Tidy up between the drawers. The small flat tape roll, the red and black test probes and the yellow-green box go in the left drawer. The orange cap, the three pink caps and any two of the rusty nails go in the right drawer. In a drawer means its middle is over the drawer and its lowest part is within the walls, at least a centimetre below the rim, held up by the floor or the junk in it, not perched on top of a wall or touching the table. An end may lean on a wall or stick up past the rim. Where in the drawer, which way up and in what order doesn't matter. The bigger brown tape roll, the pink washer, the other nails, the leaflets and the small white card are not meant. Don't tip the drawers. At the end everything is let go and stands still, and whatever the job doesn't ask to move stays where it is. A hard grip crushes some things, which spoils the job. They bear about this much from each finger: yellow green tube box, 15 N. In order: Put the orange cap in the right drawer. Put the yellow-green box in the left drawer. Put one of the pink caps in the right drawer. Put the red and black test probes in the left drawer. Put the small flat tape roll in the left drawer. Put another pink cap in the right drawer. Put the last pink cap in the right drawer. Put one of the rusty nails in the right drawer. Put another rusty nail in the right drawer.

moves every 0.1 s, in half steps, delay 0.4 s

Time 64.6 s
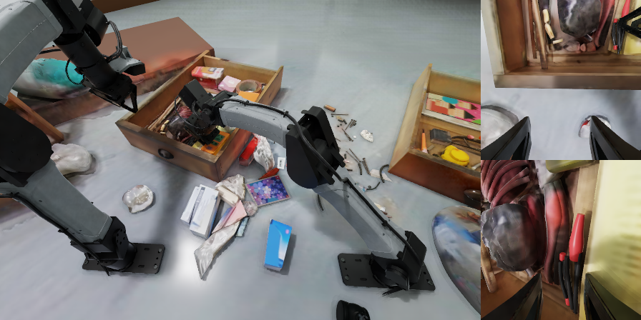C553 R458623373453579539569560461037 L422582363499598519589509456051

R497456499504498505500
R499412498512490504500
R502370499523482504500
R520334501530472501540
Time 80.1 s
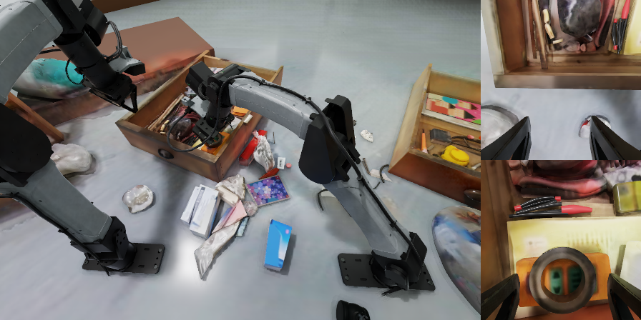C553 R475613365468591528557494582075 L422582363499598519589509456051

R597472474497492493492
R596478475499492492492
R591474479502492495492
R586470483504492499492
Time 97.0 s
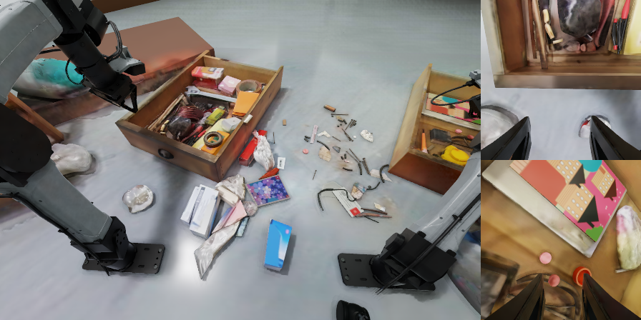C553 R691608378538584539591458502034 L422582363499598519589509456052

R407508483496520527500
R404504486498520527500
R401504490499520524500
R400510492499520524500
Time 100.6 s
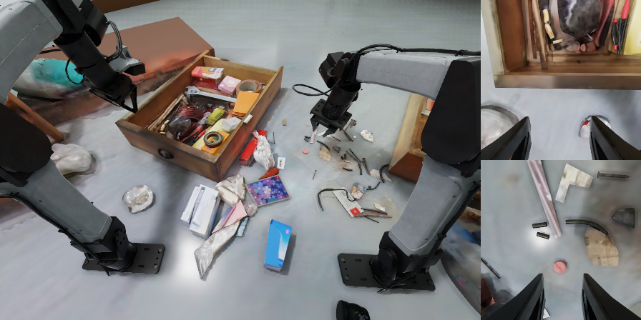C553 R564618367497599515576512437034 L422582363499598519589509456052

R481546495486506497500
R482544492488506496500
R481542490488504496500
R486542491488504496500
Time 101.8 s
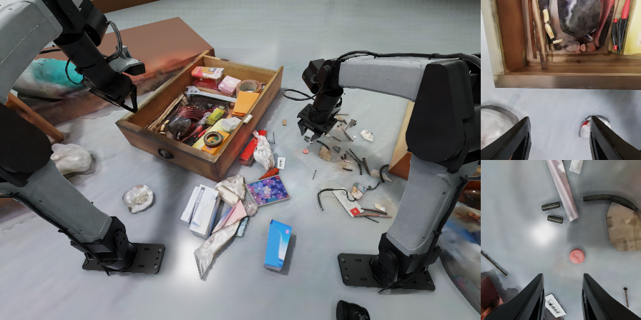C553 R556621367496599512572511432034 L422582363499598519589509456052

hold
hold
R503520492495500498500
R506534487492500497500
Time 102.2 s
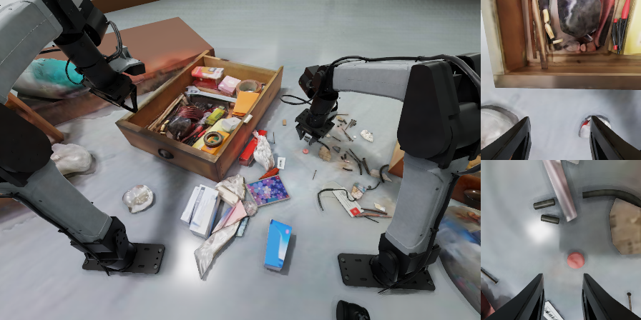C553 R556626366497600508572507431034 L422582363499598519589509456052

R507542484490500497500
R506544483490500495500
R507540484490500495500
R505534490492500497500
R505530490492500497500
R506528489492500497500
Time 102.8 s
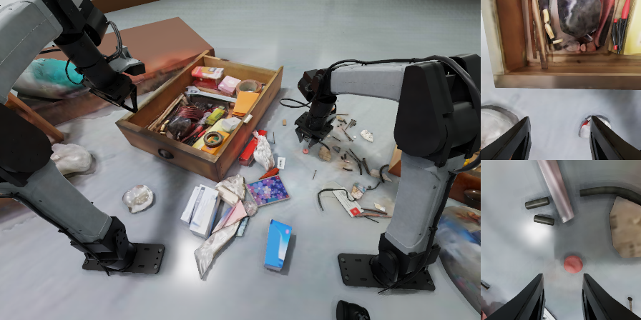C553 R556629365498600505572505431034 L422582363499598519589509456052

R506526487492500497500
R506524487492500497500
R506518489495500498500
R505514490
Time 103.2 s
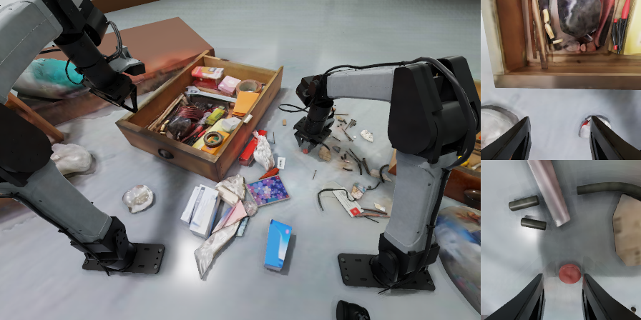C553 R556633364499600501572502431034 L422582363499598519589509456052

R505510490
R505510490
R505510490
R505508490
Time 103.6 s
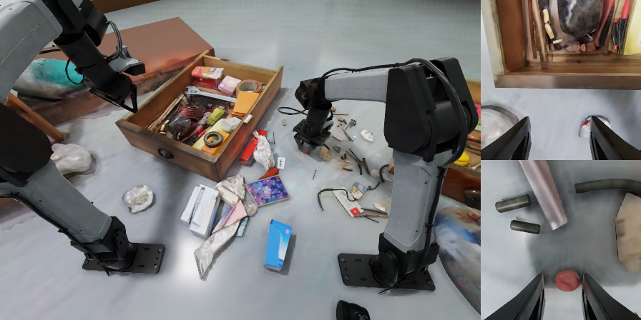C553 R556636364500600499572500431034 L422582363499598519589509456052

R503506492497500499495
R503506492497500499495
R504506494497500499492
R503506492497500499492
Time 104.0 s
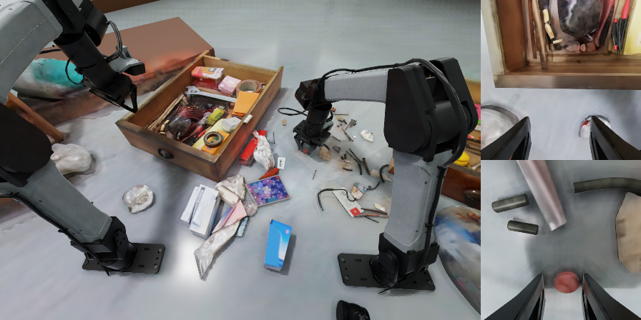C553 R556636364500600499572500431034 L422582363499598519589509456052

R503506492497500499492
R504506494497500499492
R502506495497500499492
R502506495497500499492
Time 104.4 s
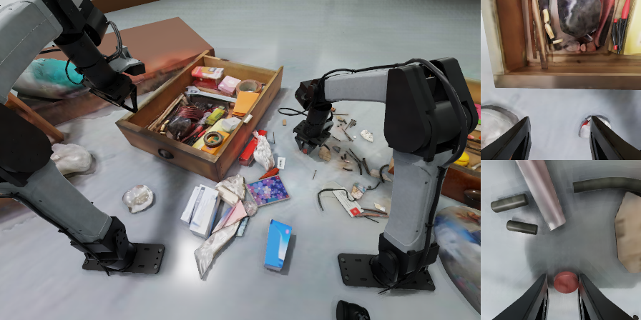C553 R556636363500600499572500431026 L422582363499598519589509456052

R502506495497500499492
R502506495497500499495
R502504495497500499506
R503504497
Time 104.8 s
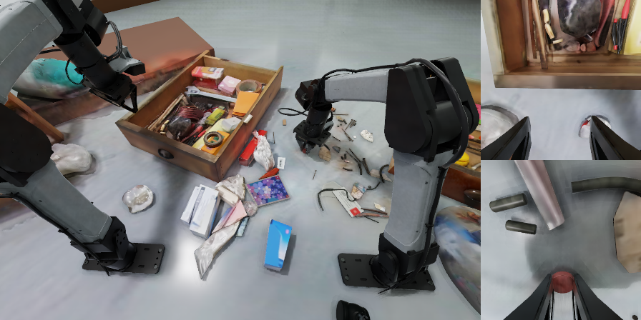C553 R556636363500600499572500431019 L422582363499598519589509456052

R501502497
hold
hold
hold
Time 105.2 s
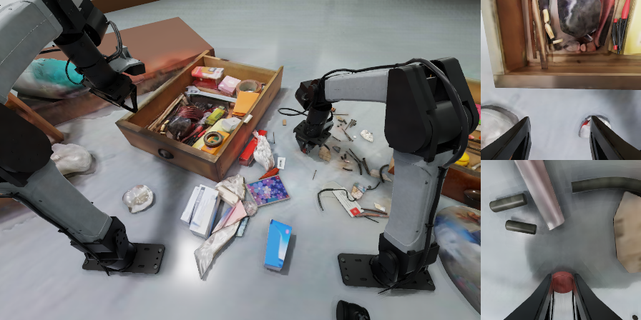C553 R557636363500600499572500431019 L422582363499598519589509456052

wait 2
R501478497500500500500
R501456497503500501500
R514414499507496502500
R524374508514494503500
R557354520523490504500
R588352528532488505500
R604382523529486502500
R599412517523484499500
R585434514520482496500
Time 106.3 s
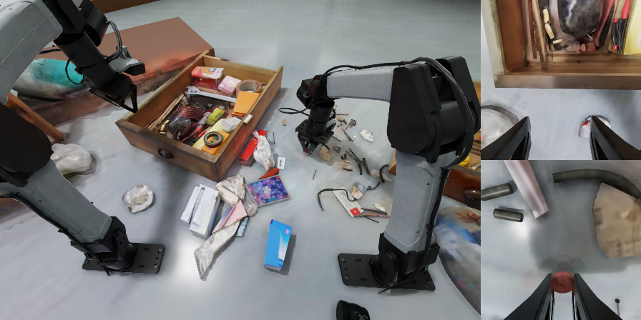C553 R558631361501600496573497432019 L422582363499598519589509456052

R579438516522480496500
R580434518524480495500
R583430519526482494500
R587428519527484492500
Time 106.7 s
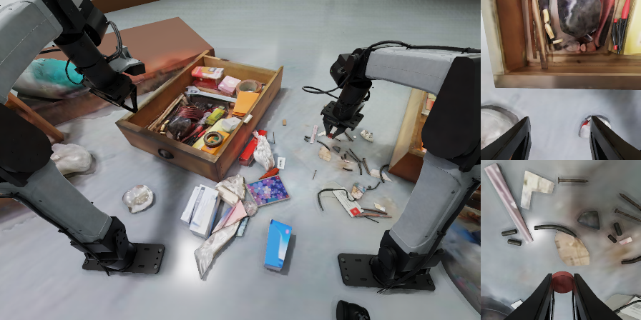C553 R575617364499600505574504433019 L422582363499598519589509456052

R586426522527484492500
R585424525528482489500
R586420528530482488500
R587418530531482486500
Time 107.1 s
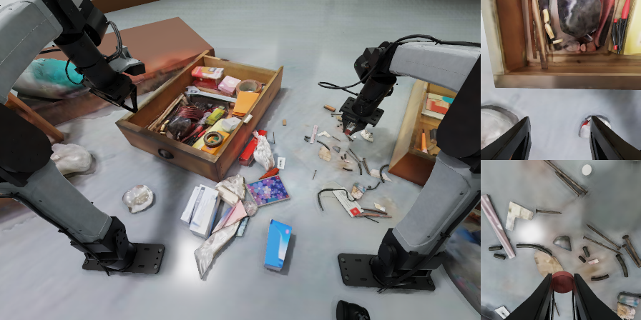C553 R588614365500600509578505438019 L422582363499598519589509456052

R587416530531484486500
R590416531530484484500
R592420530529484482500
R591426529527484481500
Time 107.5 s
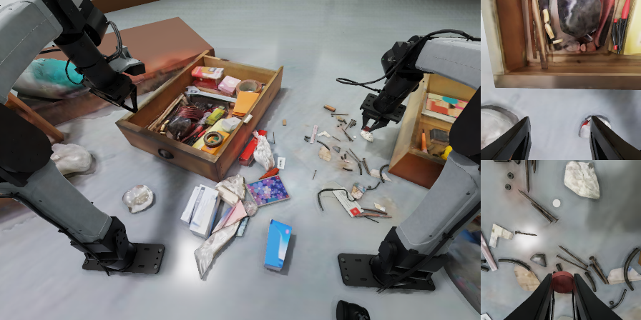C553 R601611365502599512581505442019 L422582363499598519589509456052

R592436526522484480500
R593440530522484480500
R593448530520484479500
R597456528518486480500
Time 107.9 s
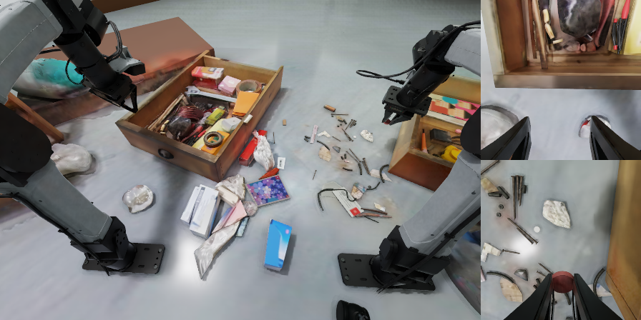C553 R615606367506598519584505445019 L422582363499598519589509456052

R598456530519486477500
R599456532519486477500
R601458533520486475500
R602460535520486475500
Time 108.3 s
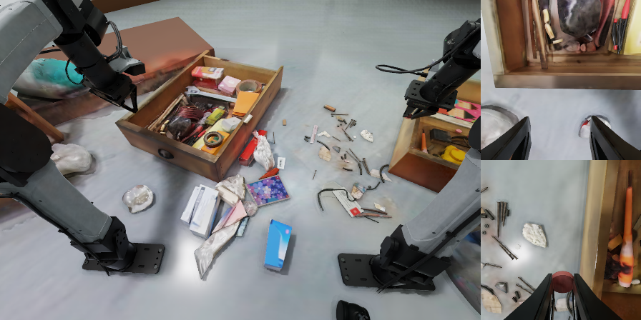C553 R629602368511597524586503449019 L422582363499598519589509456052

R604464534520486475500
R604468534519486473500
R606470535519486473500
R604472534519486471500
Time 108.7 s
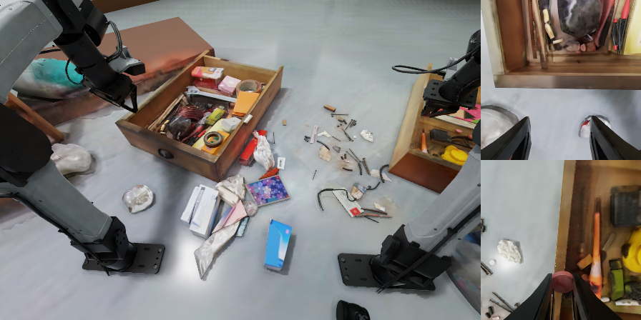C553 R643602369516595526588498453019 L422582363499598519589509456052

R607474537519486471500
R606476535519488471500
R606476535519488471500
R606478534518488469500
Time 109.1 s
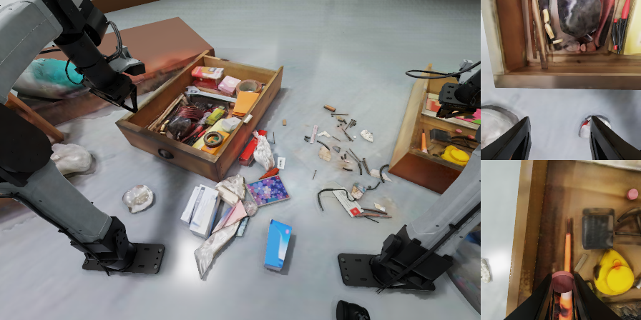C553 R657605370521594528590493457019 L422582363499598519589509456052

R606478535518488469500
R606478535518488469500
R608478535518488469500
R609478532517490467500
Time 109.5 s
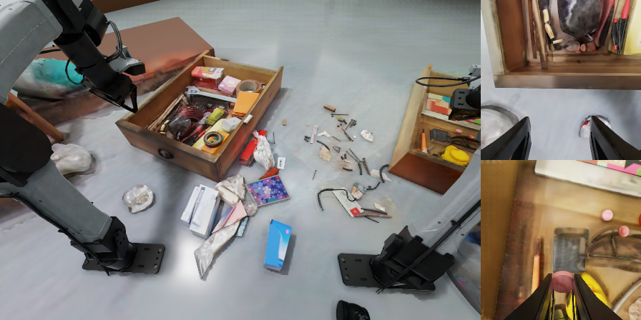C553 R671610371526592530591487460019 L422582363499598519589509456052

R608478533517490467500
R605484532515490468500
R601486531515490468500
R593486530514490471500
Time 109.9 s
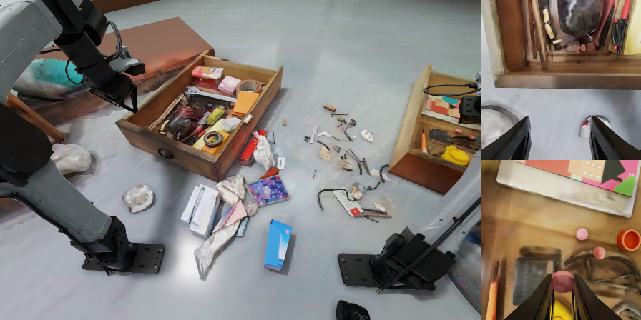C553 R684616373532589532591481463019 L422582363499598519589509456052

R575478526515492473500
R557474525515492477500
R541474522513492480500
R536478525514494481500
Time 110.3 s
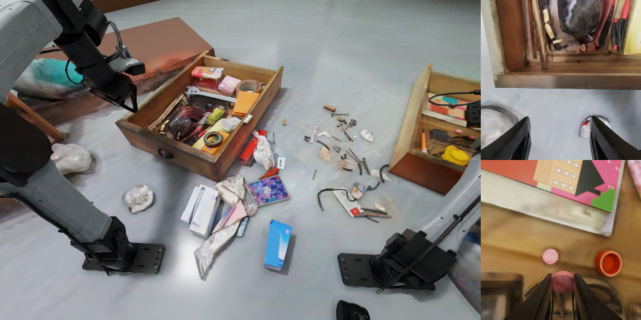C553 R697623374537586534591474466019 L422582363499598519589509456052

R532484522513494484500
R529490519511496485500
R528490517512496487500
R530486516512498487500
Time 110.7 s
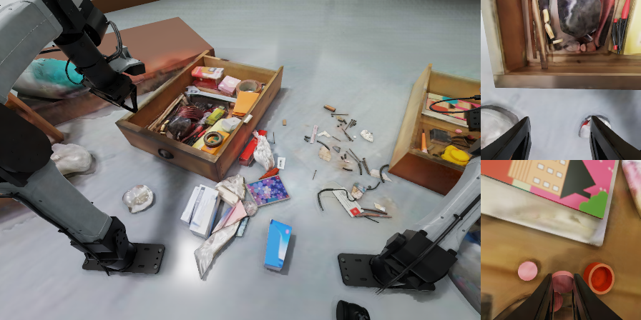C553 R702626375541584535590470468019 L422582363499598519589509456052

R531482518512498487500
R531480518512498487500
R528476517512498487500
R527474515512498487500
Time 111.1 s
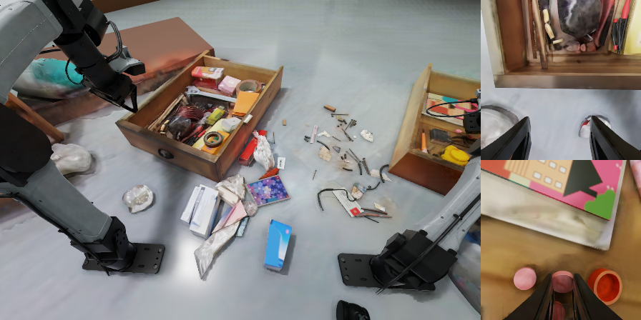C553 R703630375541584535590469470019 L422582363499598519589509456052

R527474513512498487500
R524474512511498489500
R521474509509498490500
R520474507510498492516
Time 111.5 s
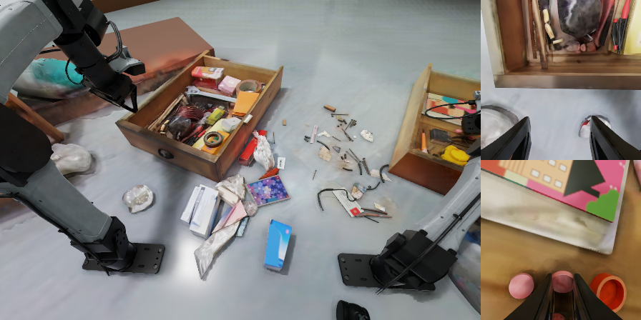C553 R704632376542584536590468470019 L422582363499598519589509456052

R520474507510498492516
R516476509508498493511
R506480510507498495500
R503482514505498496500
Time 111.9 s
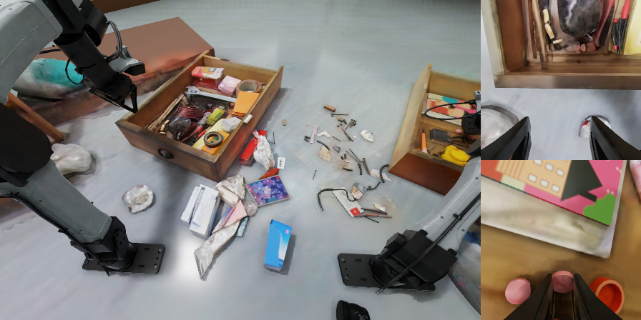C553 R705631377543582537589467470021 L422582363499598519589509456052

R502484510505498496500
R503484507
R502486506
R501488504
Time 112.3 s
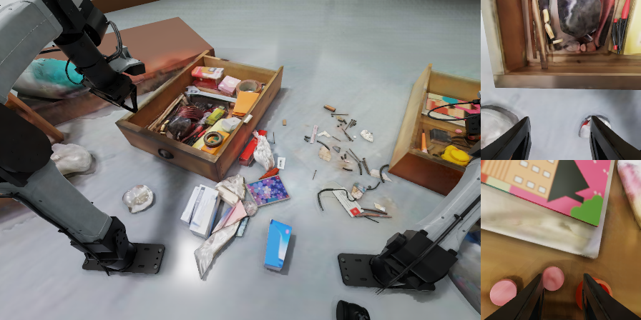C553 R707631376545581538589466469034 L422582363499598519589509456052

R501490502
R501490502
R500490500
R501490502
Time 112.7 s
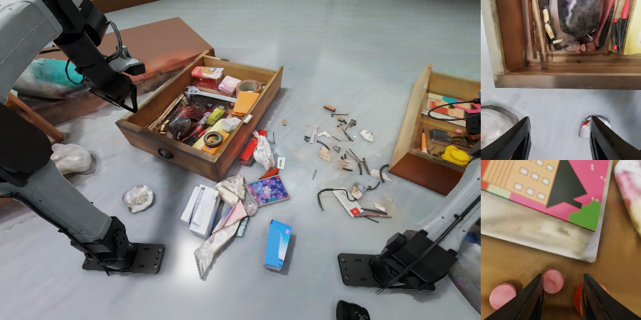C553 R707630377545580539588465469034 L422582363499598519589509456052

R501490502
R501490502
R500490500
R500492500
R500492500
R500492500
R500492500
R498468501
R496446500501500502500
R460420496496496506500
R423412490491490510500
R395438484484488515495
R386458485482486516495
R395478485482488516492
R404496480483488517492
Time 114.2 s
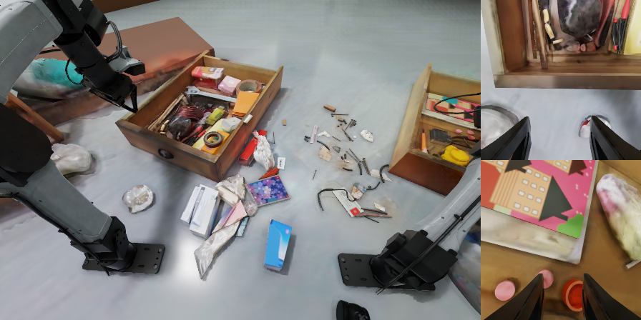C553 R707621377546579541588464469034 L422582363499598519589509456052

R406500475481490518492
R408494474482490516493
R405486477484488515495
R401484479484488515500
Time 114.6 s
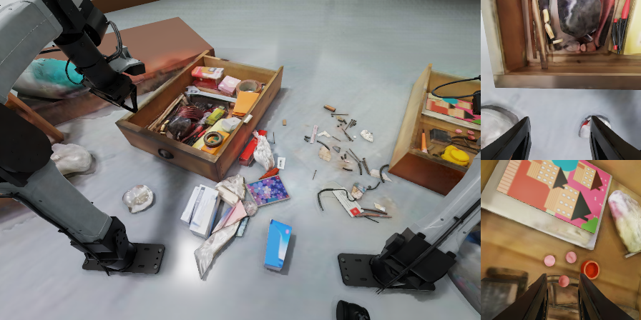C553 R691608377540582541591467476026 L422582363499598519589509456052

R403486478484488515500
R401492477482488516500
R399498473481488516500
R399502473481488516500
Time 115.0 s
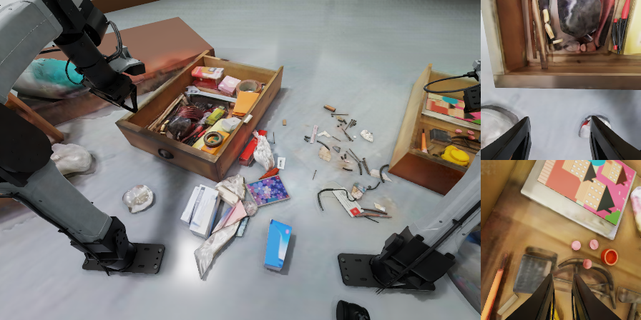C553 R678604375534586538594470483017 L422582363499598519589509456052

R397508472481490516500
R398510469481490516500
R398514469481492516500
R400516471482492516500
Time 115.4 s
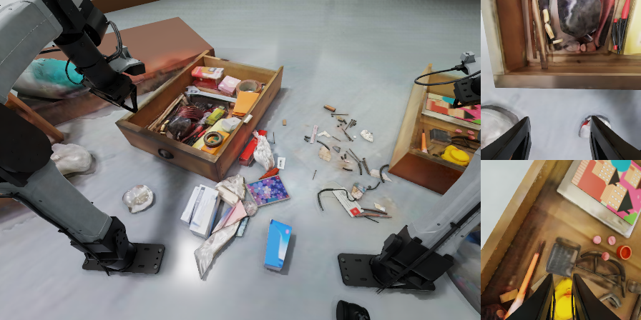C553 R664598374528589536596473492017 L422582363499598519589509456052

R400522471482492516500
R402524470482494516500
R403532472480494514500
R405540471480494514500
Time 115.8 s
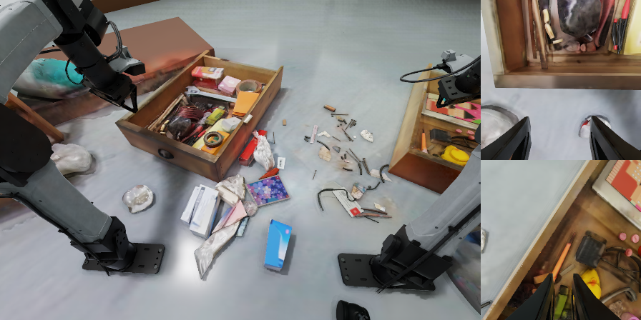C553 R649596372521592533597477500017 L422582363499598519589509456052

R407546470480492514500
R415558469479494513500
R423564473480494510500
R426568476482494509500
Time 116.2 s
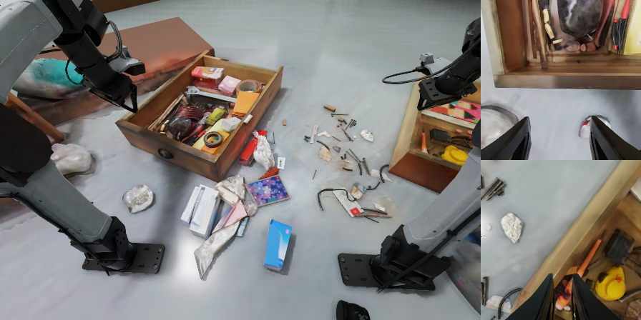C553 R634597370515594530598482508017 L422582363499598519589509456052

R430570480484494508500
R433570483486494508500
R437568486485494506500
R457548489489498504500
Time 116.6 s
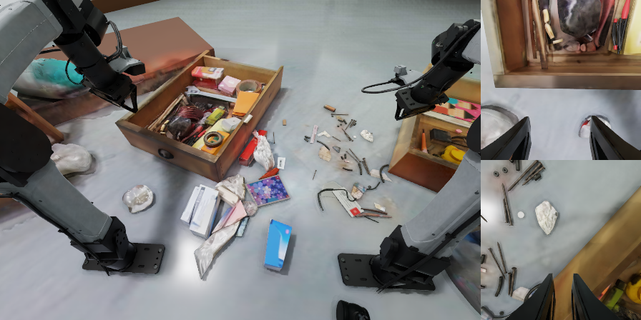C553 R621605367509597523598488515017 L422582363499598519589509456052

R461544489491498504500
R466548485489500504500
R462554481486498503500
R465550482486498503500
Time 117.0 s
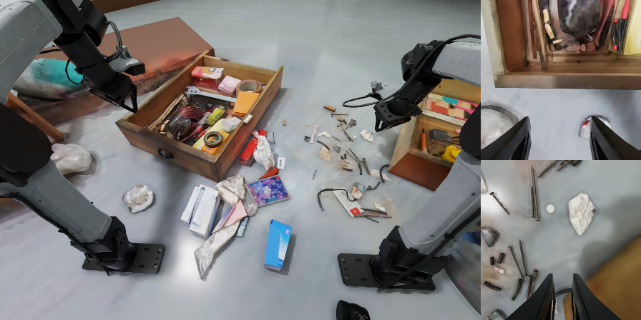C553 R610614365505598517597491522017 L422582363499598519589509456052

R470546484486500503500
R478542483486500503500
R482542481486500503500
R485544478484502504500
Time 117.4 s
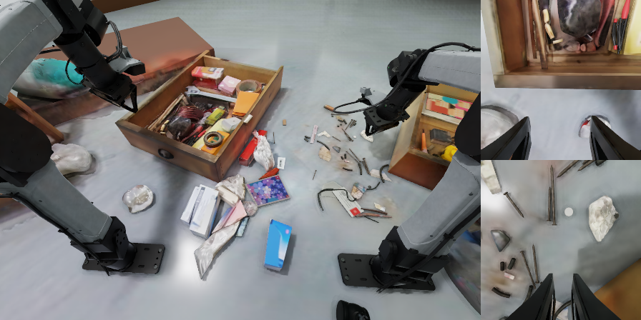C553 R605618365504599516597492524017 L422582363499598519589509456052

R483544479484502504500
R483544479484502504500
R480548478483502505500
R482548477482502503500
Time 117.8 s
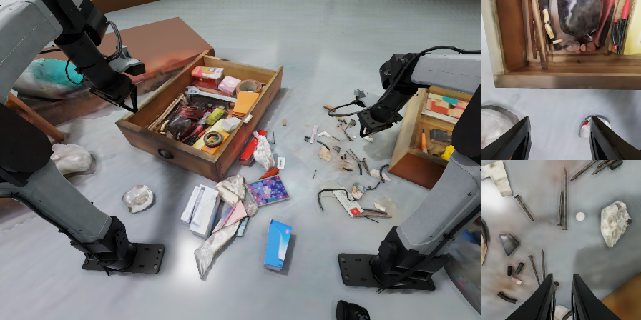C553 R602620366503599516596493526017 L422582363499598519589509456052

R487544477482502503500
R490544476482502503500
R493542477482502503500
R495542476484502502500
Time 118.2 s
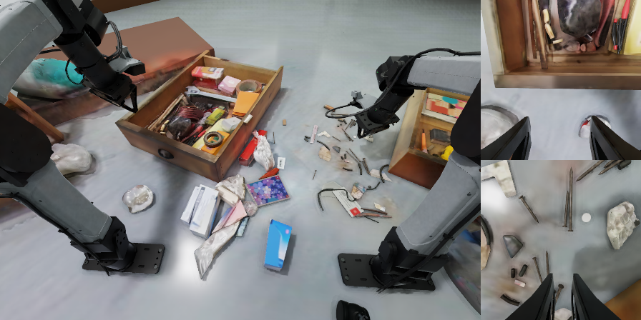C553 R600621366503599516596493526017 L422582363499598519589509456052

R495542476484502502500
R496534478486502501500
R497518486490502502500
R497504493
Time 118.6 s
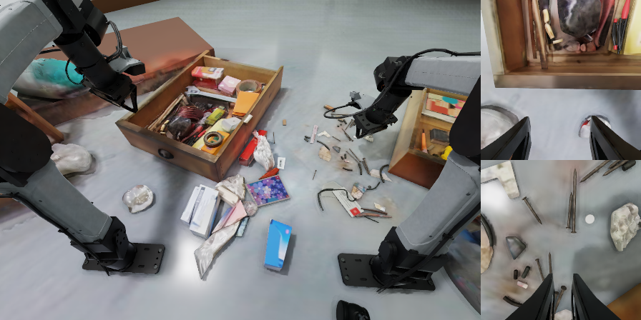C553 R599621366503599516596493526017 L422582363499598519589509456052

R500500496
R500498496
hold
hold
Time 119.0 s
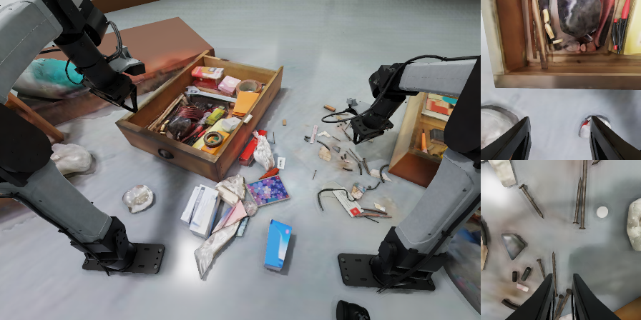C553 R599626364502599510597496525017 L422582363499598519589509456052

hold
hold
hold
hold
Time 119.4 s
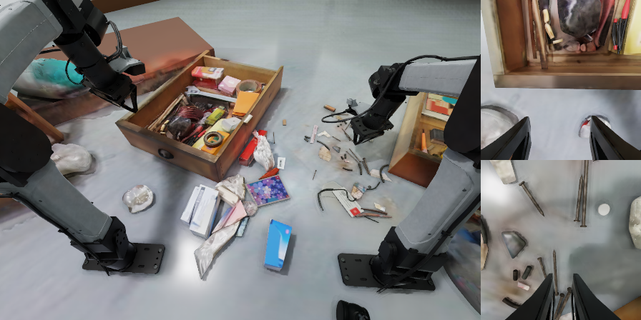C553 R599626363502600509597496525017 L422582363499598519589509456052

R499514498498496501500
R498530494494492500500
R496544491489492500500
R496552489486492501500
R496546491488494503500
R497536493492494501500
R499524496496496500500
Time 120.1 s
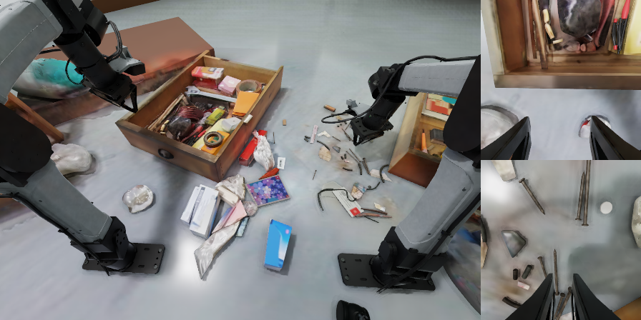C553 R599628362502600507597497526017 L422582363499598519589509456052

R499520496496496501500
R499520496
R499520496
R499516496
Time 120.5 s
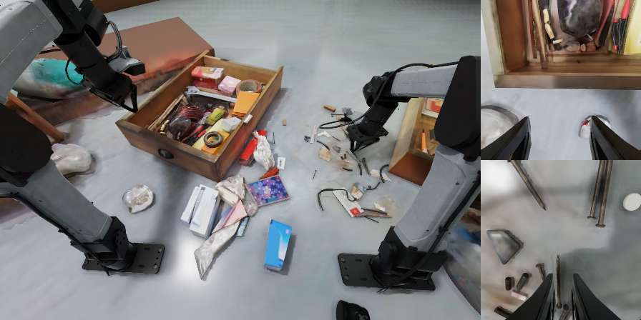C553 R598634361501600501596499527017 L422582363499598519589509456052

R499514498
R497512499
R497512499
R497512499
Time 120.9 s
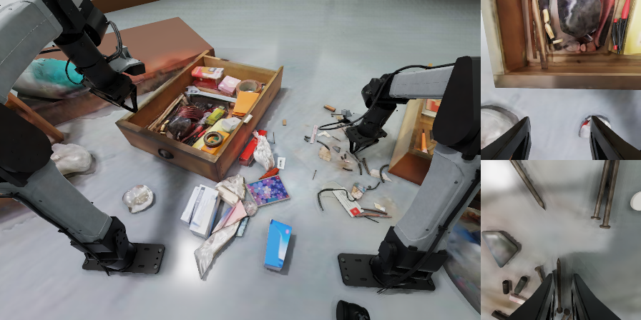C553 R598635360500600499596500527017 L422582363499598519589509456052

R499512498
R499510498498498501495
R498506501498498501495
R497504499498498501493
R497504499498500501494
